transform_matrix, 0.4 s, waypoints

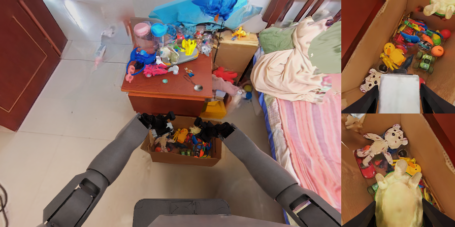R 525 -99 340, 31 51 -80, 86 -50 1, 51. L 553 72 354, 21 -56 -80, -93 -36 1, 51. Base. Camera 161 60 1244, 47 0 -88, 0 -100 0
right matrix: 0.398 0.864 0.310 0.525 0.698 -0.504 0.509 -0.099 0.596 0.014 -0.803 0.340; gripper: 0.051
left matrix: 0.292 -0.932 0.212 0.553 -0.745 -0.361 -0.561 0.072 0.600 0.006 -0.800 0.354; gripper: 0.051
base: 0.000 0.000 0.000

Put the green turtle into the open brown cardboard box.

right matrix: 0.514 0.782 0.351 0.512 0.657 -0.623 0.425 -0.125 0.551 0.012 -0.834 0.266; gripper: 0.011
left matrix: 0.420 -0.867 0.268 0.539 -0.725 -0.498 -0.476 0.059 0.546 0.006 -0.838 0.265; gripper: 0.009
